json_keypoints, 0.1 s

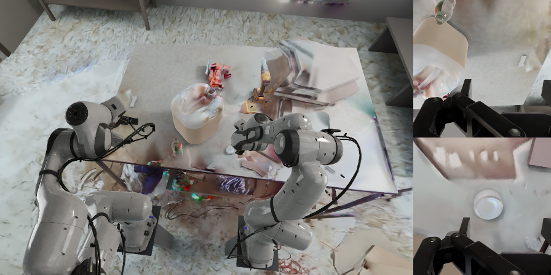R 481 -181 105, 0 20 -98, -100 -2 -1, 89. L 349 360 509, 49 -1 -87, 2 100 0, 89. Camera -140 -33 1358, 47 3 -88, 11 -99 2
{"right": {"points": [481.0, -204.9, 222.9, 535.8, -179.9, 105.7, 427.0, -181.8, 105.0]}, "left": {"points": [290.4, 361.2, 613.3, 350.1, 414.1, 508.5, 348.2, 305.3, 509.0]}}

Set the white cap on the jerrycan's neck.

{"right": {"points": [492.6, -189.9, 221.3, 547.0, -163.1, 104.3, 438.2, -162.3, 104.5]}}
